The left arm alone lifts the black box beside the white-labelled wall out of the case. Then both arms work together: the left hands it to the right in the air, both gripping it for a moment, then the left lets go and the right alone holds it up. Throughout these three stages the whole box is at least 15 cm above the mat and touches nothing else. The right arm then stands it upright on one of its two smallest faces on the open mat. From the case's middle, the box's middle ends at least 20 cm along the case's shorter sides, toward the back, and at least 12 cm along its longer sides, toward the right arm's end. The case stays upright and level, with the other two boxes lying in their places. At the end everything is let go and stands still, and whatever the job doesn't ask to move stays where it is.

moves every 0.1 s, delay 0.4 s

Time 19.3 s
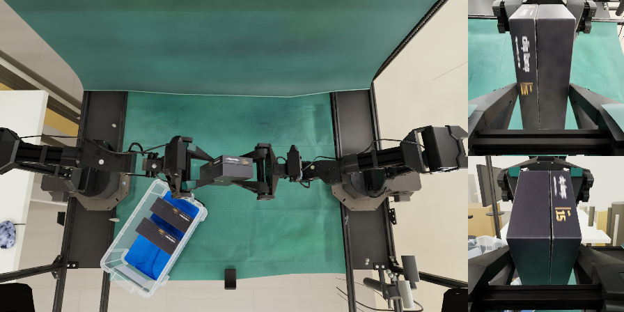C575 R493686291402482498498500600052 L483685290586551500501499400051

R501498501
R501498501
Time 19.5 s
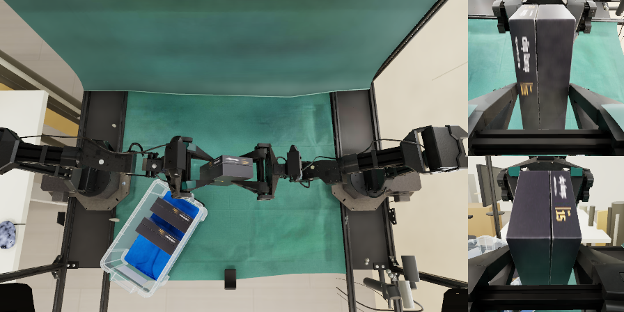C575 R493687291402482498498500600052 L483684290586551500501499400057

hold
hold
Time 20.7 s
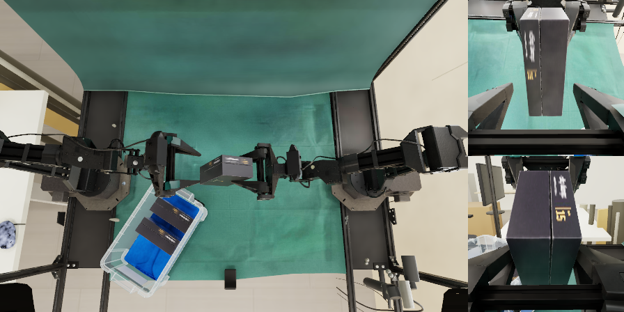C575 R493687291402483498498501600052 L472677290587550501502499400064

R535544451503485480490 L494503499
R532559460505487478490 L498505500
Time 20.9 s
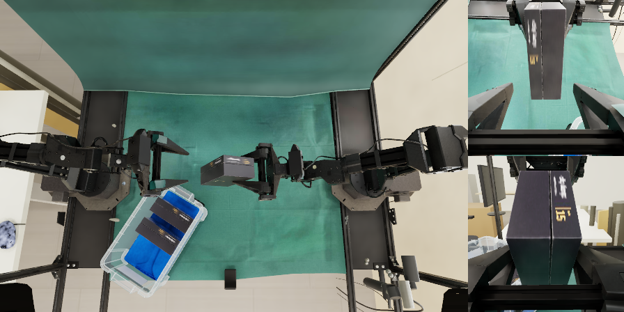C575 R495685289401483497497501600052 L466673290587549500501499400064

R529568467505489477490 L499506499
R523574477506492478490 L500505500
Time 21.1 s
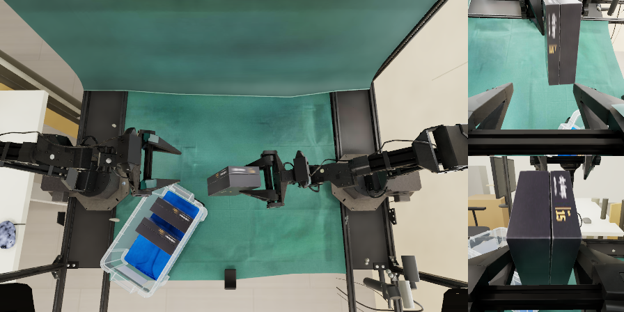C575 R499687282401489490490501599052 L462671290587550500501499400064

R518580483506494478490 L499505500
R513577489505496482490 L500505500
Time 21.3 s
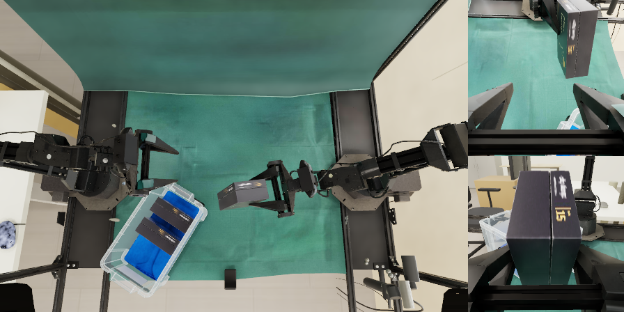C575 R505694274402500482482500598052 L461671290587550500501499400064

R511570492504497486490 L500504500
R509558495502498491490 L500502499
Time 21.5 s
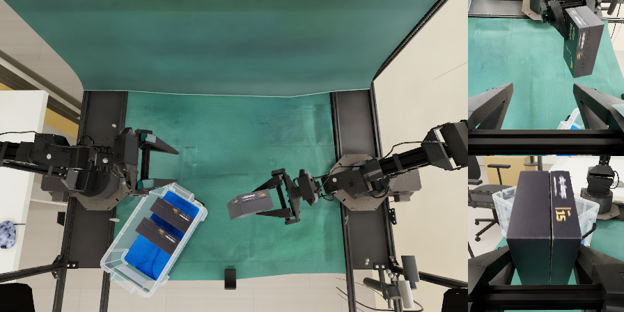C575 R509704269404512476476500597052 L461671290587550500501499400064

R508549496501498494490
R507537497501498496490
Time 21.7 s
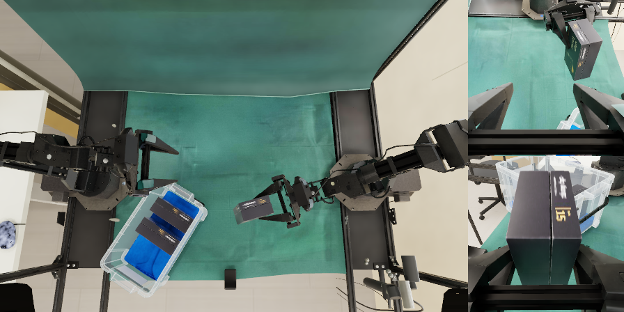C575 R511716267406524474473500596052 L461671290587550500501499400064

R507530497501498497490
R507524498501499497490
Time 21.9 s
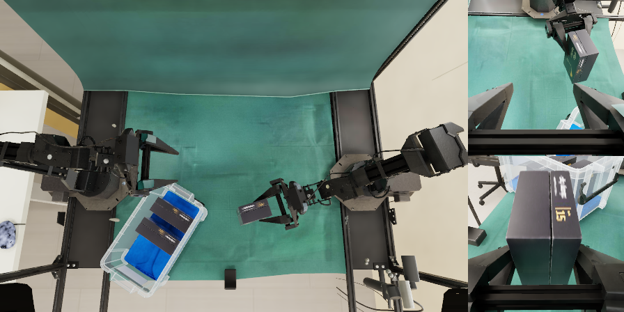C575 R512726266408530474472500596052 L461672290586550500501499400064

R507520499501499497490
R507517498501499497490
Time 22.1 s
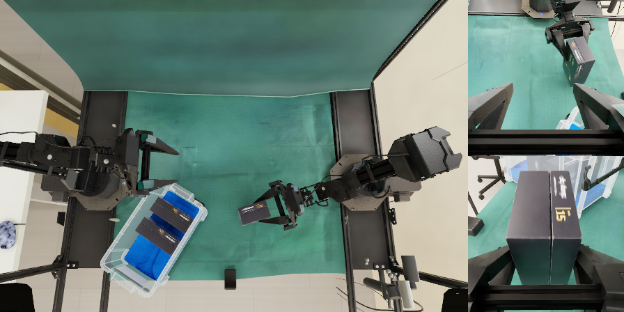C575 R512733265409531473472500596052 L461672290586551500501499400064

R507517499501499497490
R507514499501499497490
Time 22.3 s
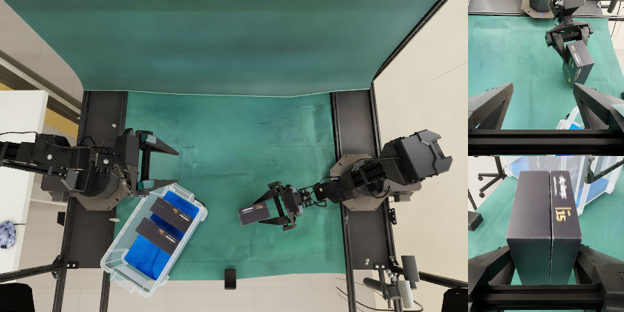C575 R512736265409531473471500596052 L461672290586550500501499400064

R508512499501499497490
R508510499501499497490
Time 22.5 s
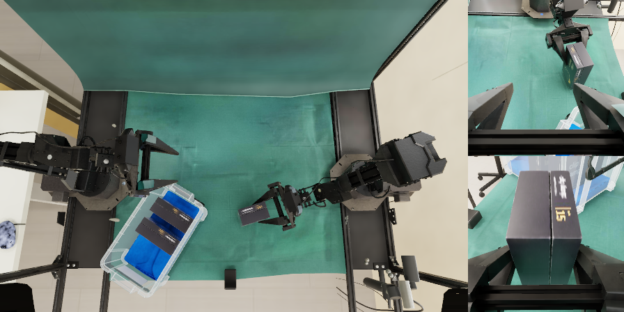C575 R512738265409531473471500596052 L461672290586550500501499400064

R508510499501499497490
R507509499501499497490
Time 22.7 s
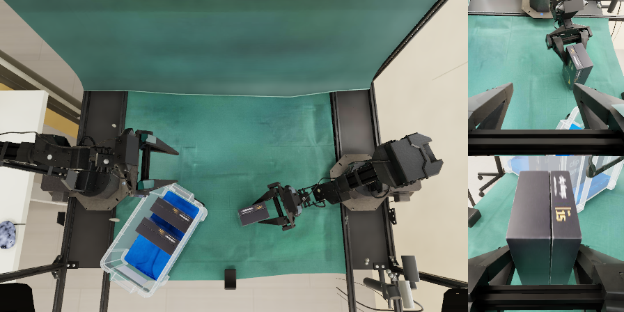C575 R512739265409531473471500596052 L461672290586551500501499400064

R507510499501499497490
R506508499501499497490
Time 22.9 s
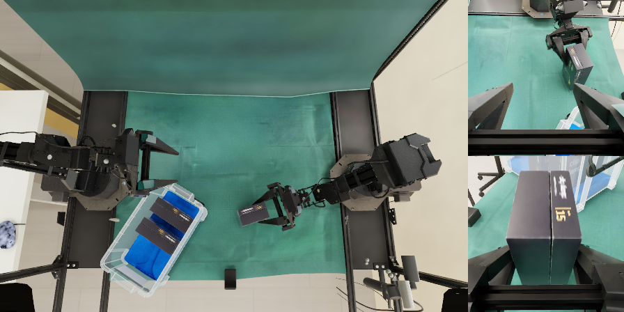C575 R512739265409531473471500596052 L461672290586551500501499400064

R504505499
R502502498
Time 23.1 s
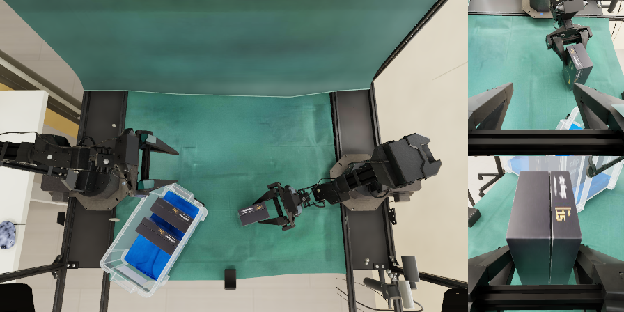C575 R512739265409531473471500596052 L461672290586551500501499400064

R502502499
R501501499
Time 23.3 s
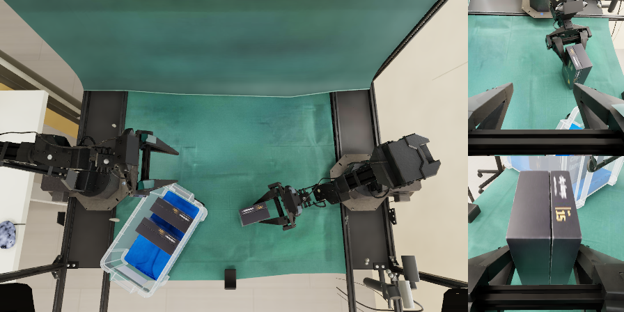C575 R513741265410533473471500596052 L461672290586551500501499400064

hold
hold
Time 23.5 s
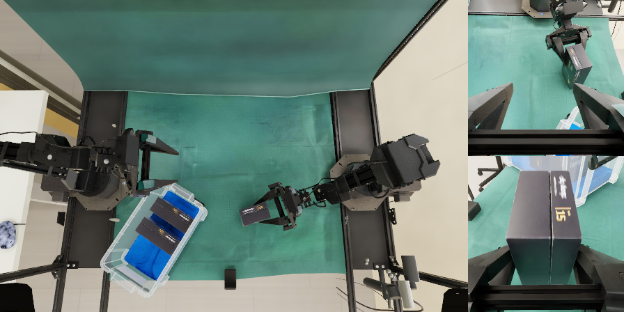C575 R513741265410533473471500596052 L461672290586551500501499400064

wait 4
R500500500
R500500500500500500515
R500500501500500500515
R499500501500500500512
R498498503
R498499504
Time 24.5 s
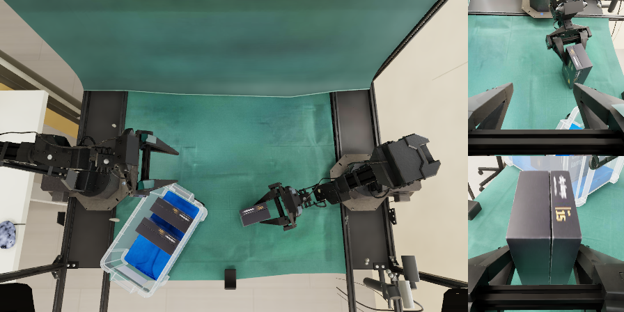C575 R513741265410533472470500596052 L461672290586551500501499400064

R498498504
R498499503
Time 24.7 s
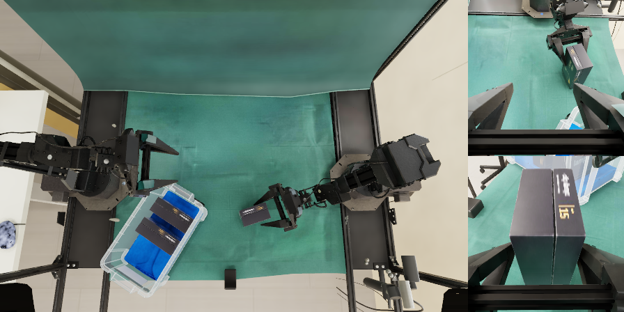C575 R514741264411534471469500595063 L461672290586551500501499400064

R509494506
R520489508
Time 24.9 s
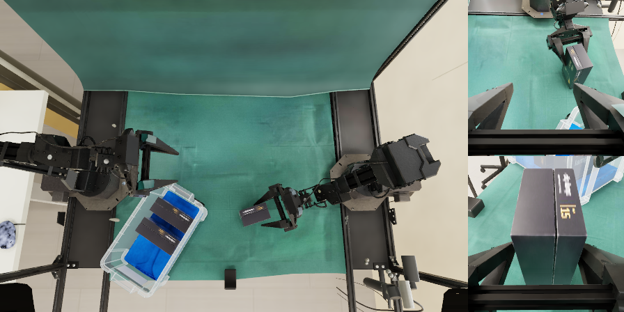C575 R514742264411534471469500595064 L461672290586551500501499400064

R534479512
R543473514
R538474512
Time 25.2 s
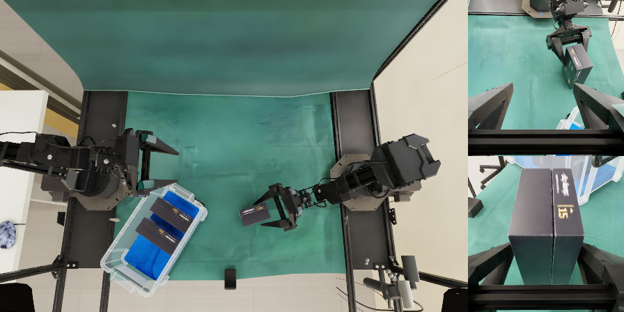C575 R514741265410534472470500595064 L461672290586551500501499400064

R530479510
R517489505
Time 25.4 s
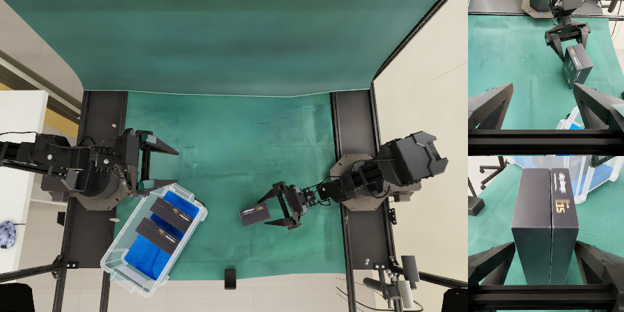C575 R518739266410534472470500595064 L461672290586551500501499400064

R507496502
R502501501
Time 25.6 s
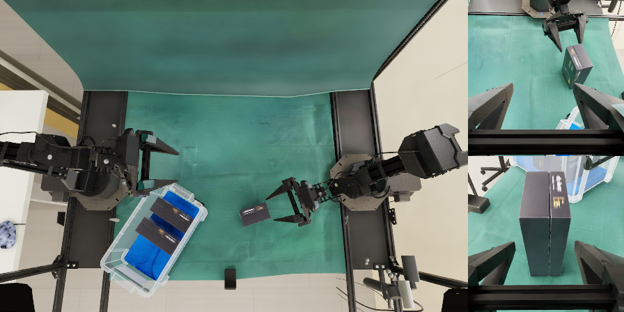C575 R525734268410533472470500595064 L461672290586551500501499400064

hold
hold
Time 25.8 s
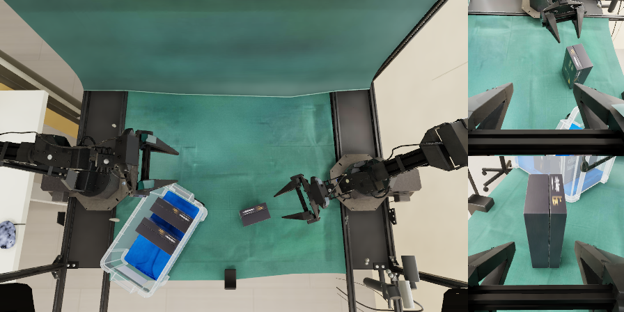C575 R530730270410533472470500595064 L461672290586551500501499400064

hold
hold
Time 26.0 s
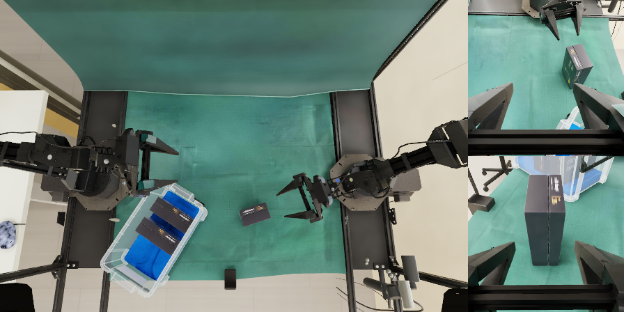C575 R531729270410533472470500595064 L461672290586551500501499400064

hold
hold
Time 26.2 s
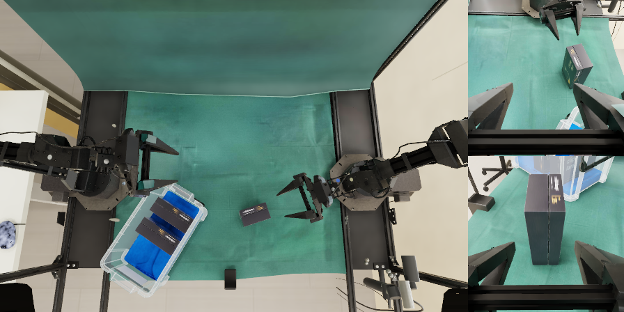C575 R531729270410533472470500595064 L461672290586551500501499400064

hold
hold
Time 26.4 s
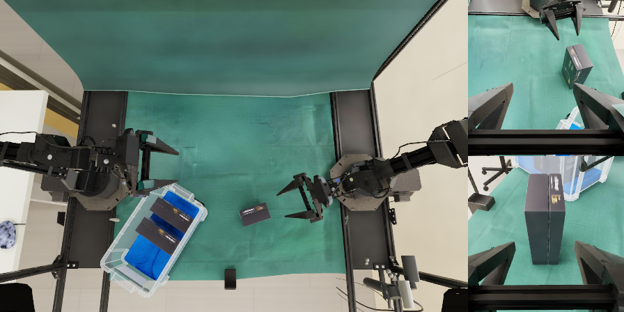C575 R532730270410534472470500595064 L461672290586551500501499400064

hold
hold
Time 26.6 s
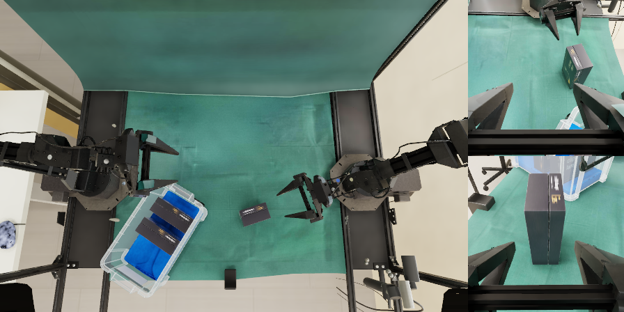C575 R532730270410534472470500595064 L461672290586551500501499400064

hold
hold
